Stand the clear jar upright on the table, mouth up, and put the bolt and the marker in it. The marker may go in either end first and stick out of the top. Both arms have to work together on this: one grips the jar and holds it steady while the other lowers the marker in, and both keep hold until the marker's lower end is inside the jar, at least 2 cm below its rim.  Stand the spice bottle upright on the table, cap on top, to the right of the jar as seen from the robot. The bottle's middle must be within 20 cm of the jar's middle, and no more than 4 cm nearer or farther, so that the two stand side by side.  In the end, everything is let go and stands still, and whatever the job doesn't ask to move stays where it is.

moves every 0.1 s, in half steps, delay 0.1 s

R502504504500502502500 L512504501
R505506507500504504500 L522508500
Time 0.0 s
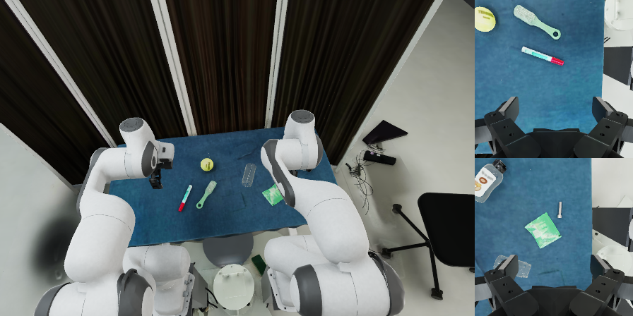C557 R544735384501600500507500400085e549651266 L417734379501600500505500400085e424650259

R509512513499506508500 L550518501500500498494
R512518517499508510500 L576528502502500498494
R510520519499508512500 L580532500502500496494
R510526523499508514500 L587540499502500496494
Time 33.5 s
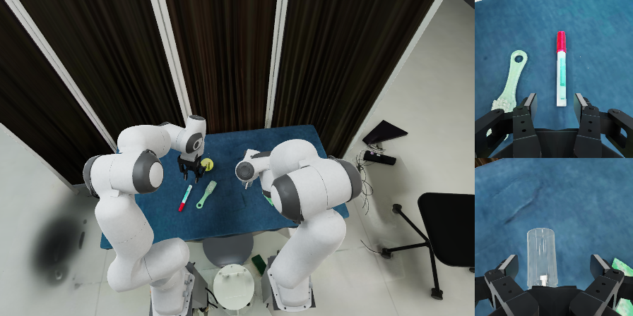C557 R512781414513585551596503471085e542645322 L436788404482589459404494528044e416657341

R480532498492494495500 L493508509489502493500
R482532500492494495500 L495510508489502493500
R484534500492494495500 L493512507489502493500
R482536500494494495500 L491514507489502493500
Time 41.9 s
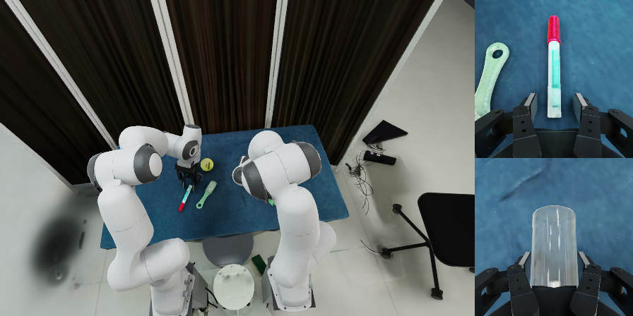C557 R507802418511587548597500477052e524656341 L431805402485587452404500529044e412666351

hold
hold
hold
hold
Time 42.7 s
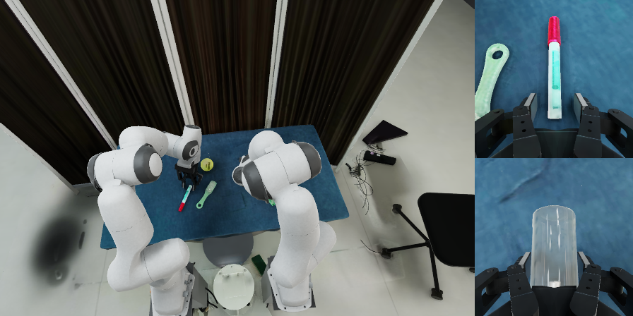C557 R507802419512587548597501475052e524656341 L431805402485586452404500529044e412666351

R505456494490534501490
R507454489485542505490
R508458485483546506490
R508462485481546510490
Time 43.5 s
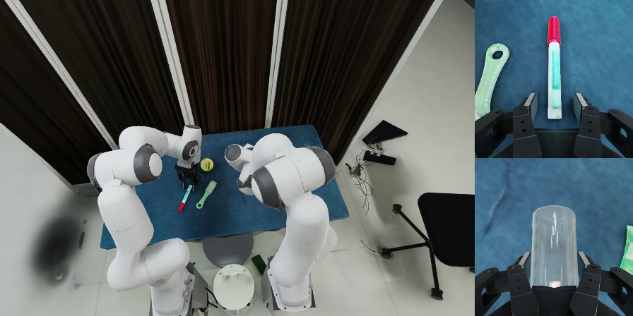C557 R510791418523593527575501434052e531650333 L431805401485586452404500529044e412666351

R520480504480544522490
R519480508482544524490
R517484514483544526490
R517486516485544529490
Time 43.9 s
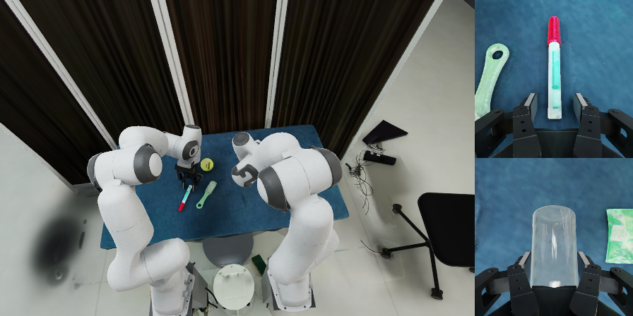C557 R514788417518598512556500417052e534649331 L431805401485586452404500529044e412666351

R516490518485542531490
R516490518487542533490
R516492518489540533490
R516492520490540535490
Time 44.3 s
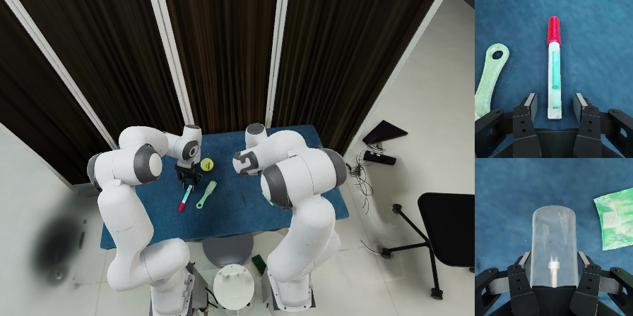C557 R518787418505600502535500406052e537649332 L431805401485586452404500529044e412666351

R514492519492540537490
R514492519494540538490
R514492519496538540490
R514494519500538540490
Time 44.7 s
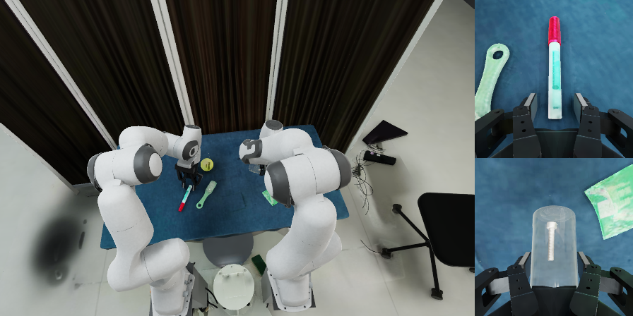C557 R521787418487599498512500401052e539649333 L431805401485586452404500529044e412666351

R514494521502538540490
R516494520504538541490
R516498518506536541490
R519500516508536541490
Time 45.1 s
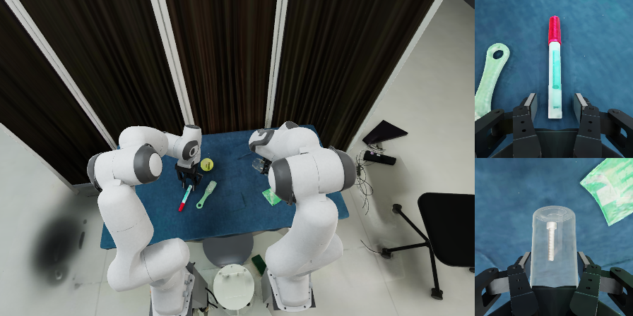C557 R524786420467594503491500400052e542649333 L431805402485587452404500529044e412666351

R521502514510536541490
R521504512512536539490
R523506512514536540490
R523508514516536540490
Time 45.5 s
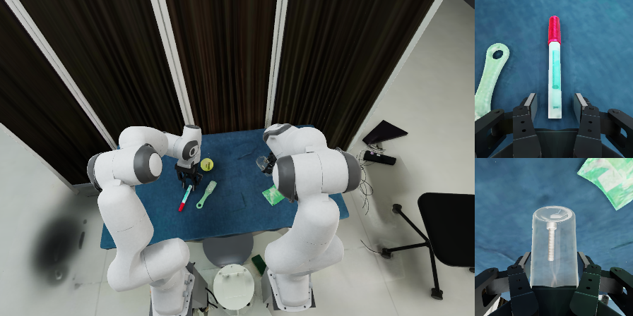C557 R527785421449585514472500404052e545649334 L431805402485587452404500529044e412666351

R523510514518536538490
R524512517521536536490
R526516517523536536490
R528520517525536535490
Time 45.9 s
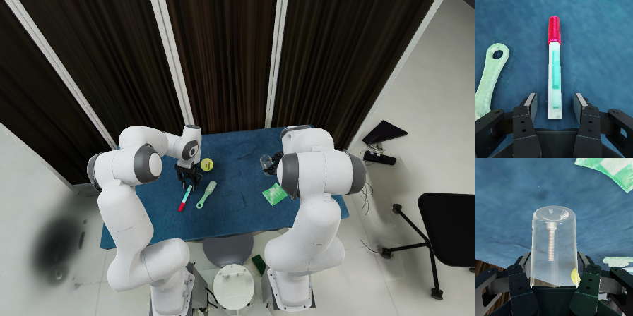C557 R529784422437571532455500411052e548649334 L431805402485587452404500529044e412666351

R529528515521530528490
R529532513518526522490
R525534515516522518490
R521530514513516509490
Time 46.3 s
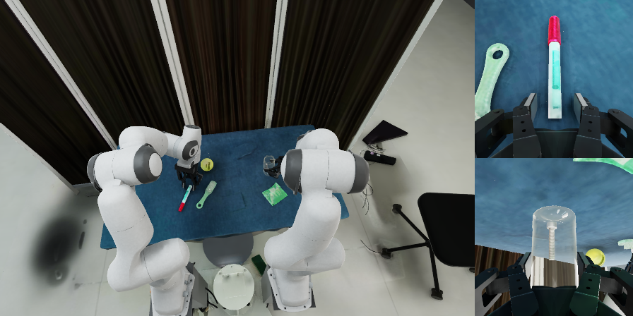C557 R531785423432556547442499418052e551650337 L431805402485587452404500529044e412666351

R519532514510512505490
R519532514510510503490
R517528514508510503490
R517526512508508501490
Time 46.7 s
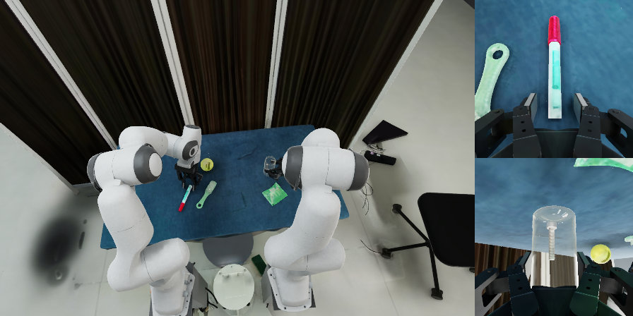C557 R532787423432551552439499421052e552652340 L431805402485587452404500529044e412666351

R517524512506506499490
R517522512506506499490
R517520512504506496490
R517520512504506496490
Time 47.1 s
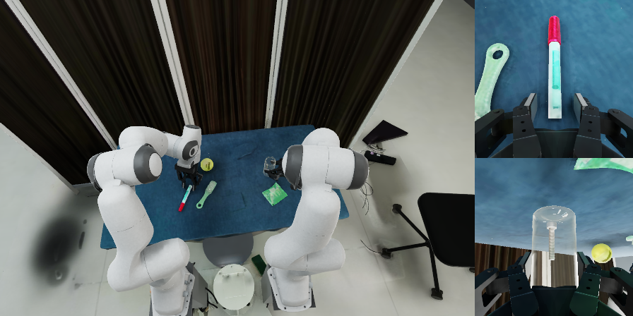C557 R532788423432550553438499422052e552653341 L431805402485587452404500529044e412666351

R515518510
R509514509
R505508509
R501502510
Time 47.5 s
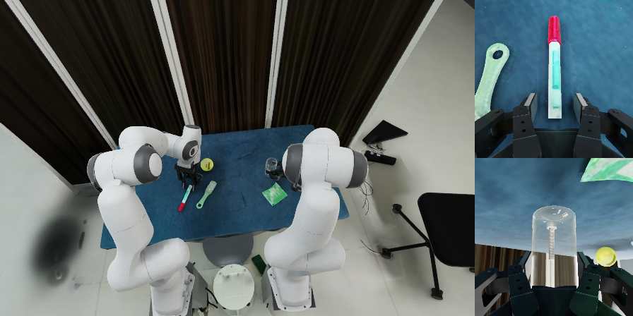C557 R534790424434550555436500423052e553653343 L431805402485587452404500529044e412666351

R499498508
R498498504
R498498502
hold
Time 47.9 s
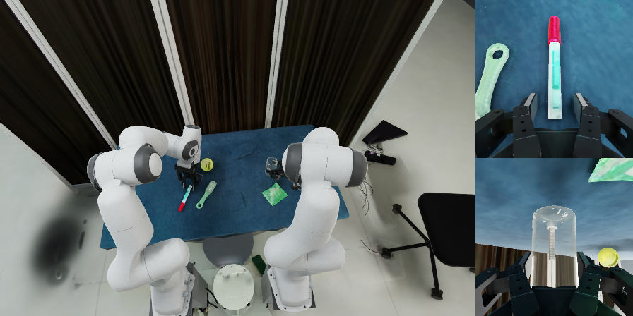C557 R534791425434550556436501423052e553654344 L431805402485587452404500529044e412666351

hold
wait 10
L502500500500498500460
L502500500500498500460
L500500500500500500460
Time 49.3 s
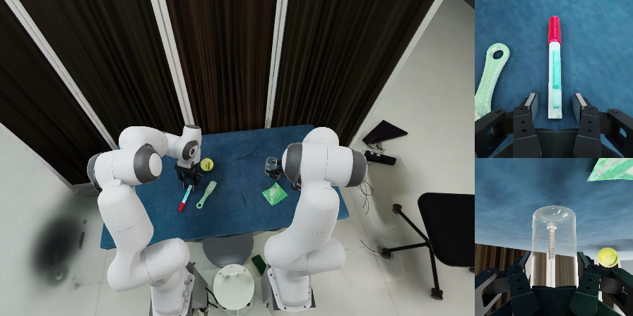C557 R534791425434550556436501423052e553654344 L431805401486587452404500529036e412666351

L500500500500500500472
L500502500500500500486
L500502500500500500486
L500502500500500500486
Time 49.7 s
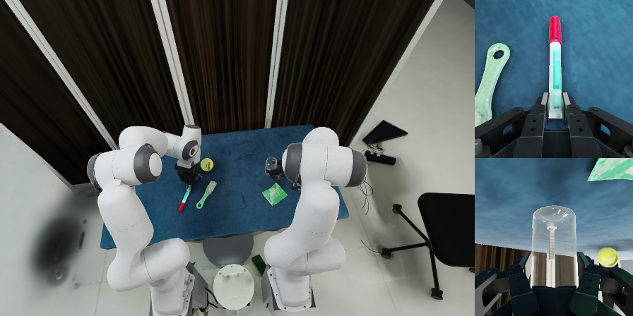C557 R534791425434550556436501423052e553654344 L431805402486587452404500529014e412665350

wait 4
R500502498 L500492500502500500490
L500482500504500502490
R500508498 L506456503511500509490
R500512498 L510432503519502516490
R500518498 L524412504528502525490
R500522498 L536400506537504532490
R500520500 L530420501531504529490
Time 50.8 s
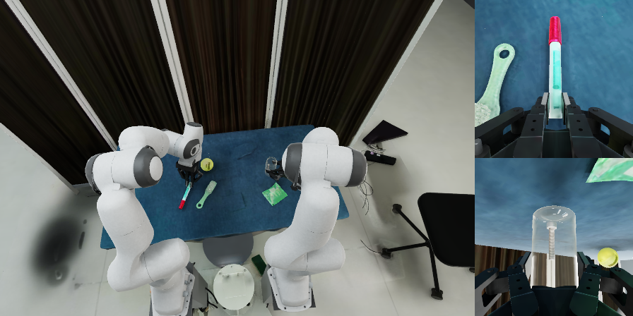C557 R534791425434550555436500423052e553654344 L433798403482589459404494529014e415661345

R500516502 L538428504535506532490
R500514504 L543436508537504530490
R499510506 L533454509532504525490
R499508506 L545456513536504524490
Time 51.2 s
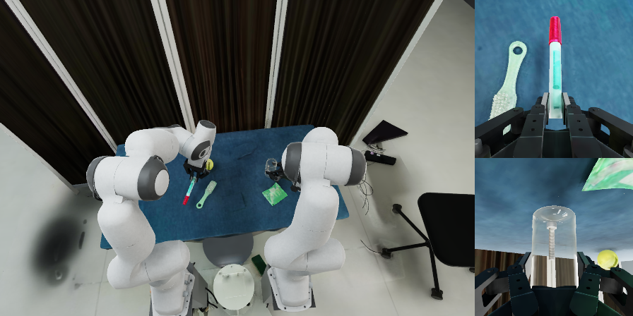C557 R534793424434551555436499423052e553655345 L441787404470592474407478528014e422653335

R499506506 L553454517542504522490
R499506506 L544462518536504518490
R501506506 L553456517539504516490
R502506504 L558452520543504516490
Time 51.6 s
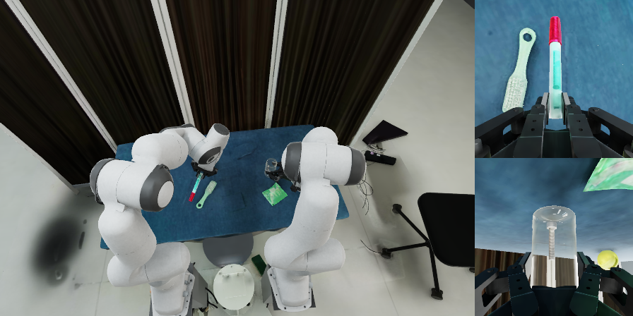C557 R534793424434550555436500423052e553655345 L449781406463592490409466525014e427650328

R502506502 L548460519539504514490
R502506500 L558458520541506510490
R504506498 L564456522545506509490
R504506498 L552462519540506506490
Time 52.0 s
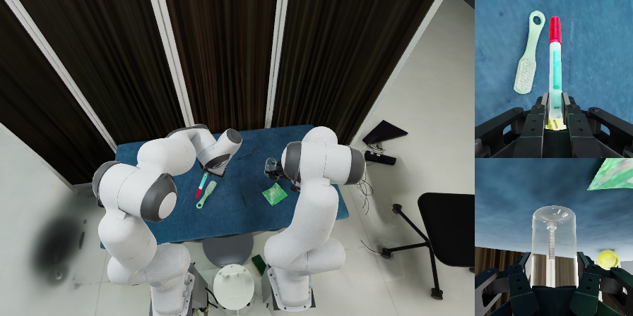C557 R533793425433550556436501423052e553655346 L458776408459591508411458520014e431648323

R504506498 L558460520542506502490
R504506498 L566456523544508500490
R504506498 L554462519538506500490
R504506498 L562458520541508496490
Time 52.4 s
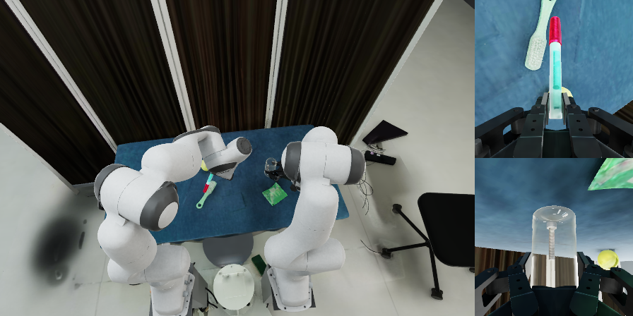C557 R533793425433550556436501423052e553655346 L467771411460588526412455515014e433647319

R504506498 L570454523543510492490
R504506498 L558460520537508494490
R504506498 L564456518539510490490
R504506498 L572452521542512486490
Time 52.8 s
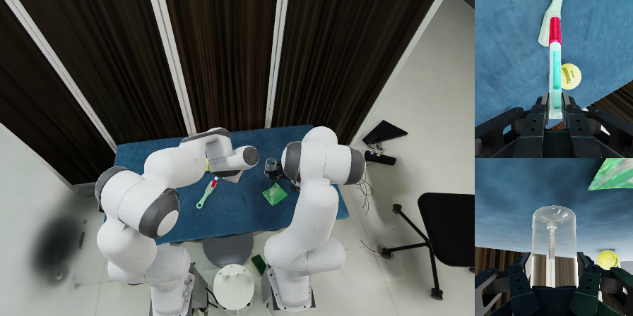C557 R533793425433550556436501423052e553655346 L477767414465584542410457511014e434646315

R504506498 L561458518535510487490
R504506498 L567456517534512483490
R504506498 L572452519536514479490
R504506498 L562458518532512481490
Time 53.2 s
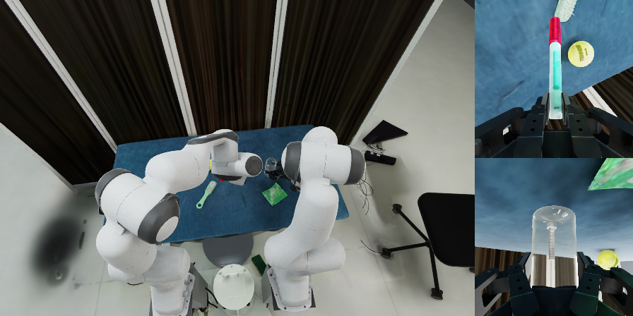C557 R533793425433550556436501423052e553655346 L487762416475578557408463510014e435645313

R504506498 L568456519530514479490
R504506498 L576452520531516475490
R504506498 L564456518526514477490
R504506498 L572452521525516474490
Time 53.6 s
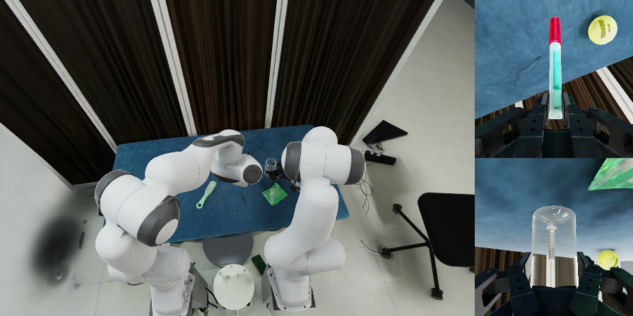C557 R533793425433550556436501423052e553655346 L496757418488572568405472513014e435645312

R504506498 L582446526525518470490
R504506498 L574452525521516474490
R504506498 L580450528519518470490
R504506498 L585450531517522468490
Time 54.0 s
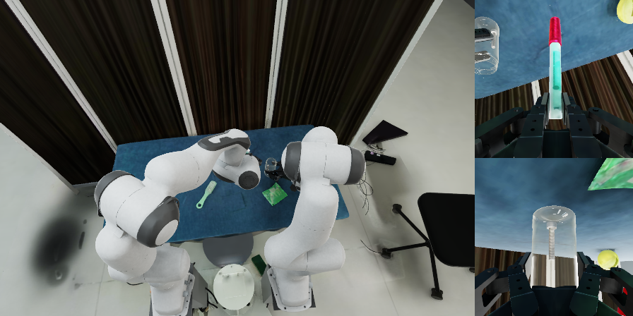C557 R533793425433550556436501423052e553655346 L506752419503566575404482520014e435645311

R504506498 L575458530513518471490
R504506498 L577464534509520471490
R504506498 L579470536505520470490
R504506498 L579474538503520470490
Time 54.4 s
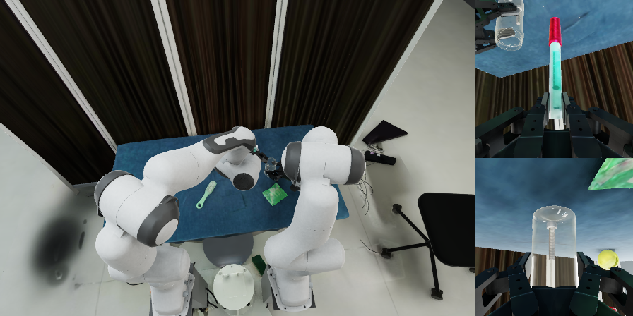C557 R534793425433550556436501423052e553655346 L515746420520559578404493529014e435645312

R504506498 L563484536502514478490
R504506498 L557490536502514480490
R504506498 L553492531500512482490
R504506498 L553492529500512482490
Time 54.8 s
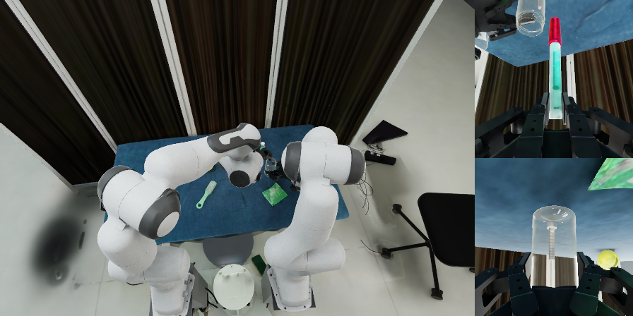C557 R534793425433550556436501423052e553655346 L522743421531556577407502536014e435646316

R504506498 L549492529500510484490
R504506498 L547490529501510486490
R504506498 L544492524501508488490
R504506498 L542494524501506488490
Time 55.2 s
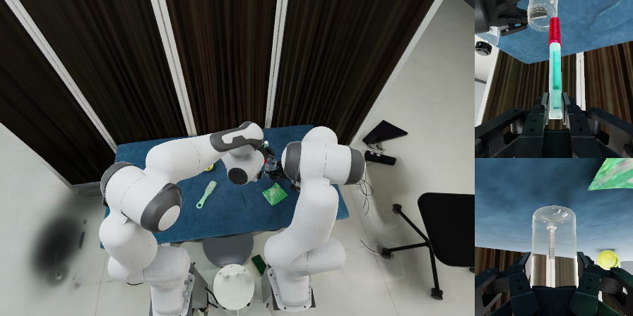C557 R534793425433550556436501423052e553655346 L526743423537555575409507540014e435647320

R504506498 L542494524501506488490
R504506498 L540496524501506488490
R504506498 L534496523501506490490
R504506498 L528496523501504492490
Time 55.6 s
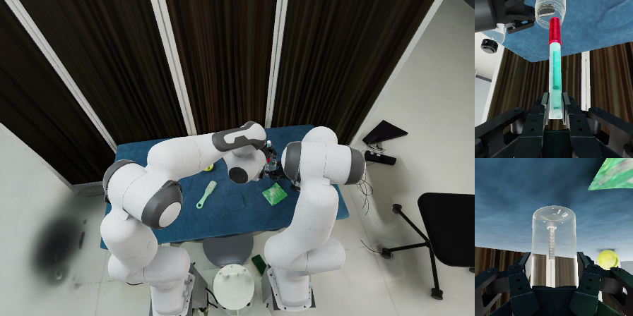C557 R534793425433550556436501423052e553655346 L529743423540554574410509542014e435648322

R504506498 L524494522501502492490
R504506498 L522492520503502492490
R504506498 L520492520503502494490
R504506498 L520492520503502494490
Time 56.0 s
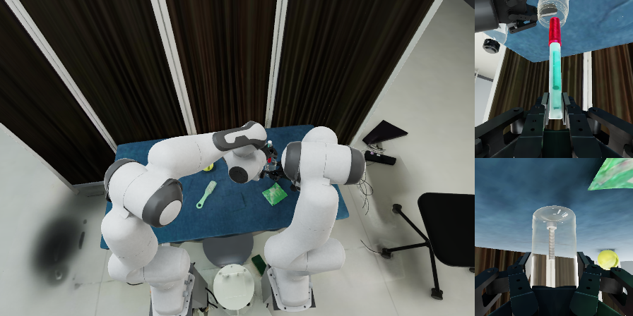C557 R534793425433550556436501423052e553655346 L530743423541554574410510543014e435649324

R504506498 L518494520501502494490
R504506498 L513498515
R504506498 L507500511
R504506498 L502502502
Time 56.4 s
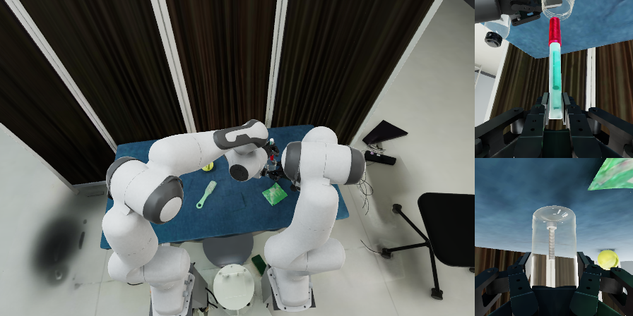C557 R534793425433550556436501423052e553655346 L532742426543552574411512544014e435650326

R504506498
R504506498 L499498494
R504506498 L499496494
R504506498 L496496496
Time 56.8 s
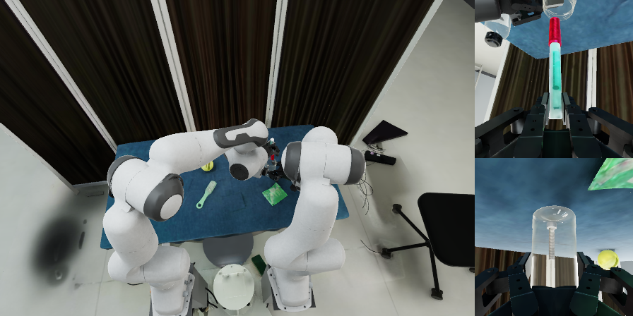C557 R534793425433550556436501423052e553655346 L533743426544553573411513544014e435650327

R504506498 L494496497
R504506498 L494496497
R504506498 L494496497
R504506498 L494496497
R504506498 L494496497
R504506498 L494496497
R504506498 L494498497
R504506498 L494500497
